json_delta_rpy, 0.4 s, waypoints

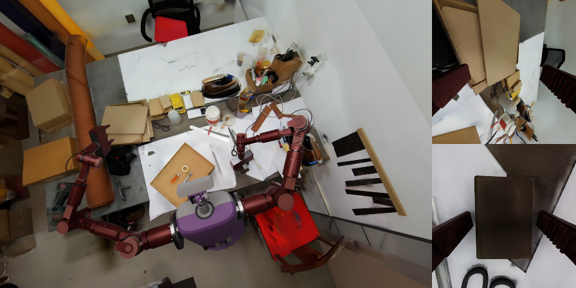R 229 -310 25, -30 -7 -95, -23 97 0, 85. L 662 466 267, 62 -17 -76, 73 -23 65, 92. Camera 139 -80 1417, 22 -7 -97, -29 -96 0

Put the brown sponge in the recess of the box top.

{"right": {"position": {"x": -0.1, "y": -0.4, "z": -1.4}, "rotation": {"roll": 0.0, "pitch": 0.0, "yaw": 0.5}, "grip": 0.79}, "left": {"position": {"x": 0.1, "y": 0.2, "z": 0.2}, "rotation": {"roll": 0.0, "pitch": 0.0, "yaw": -0.1}}}
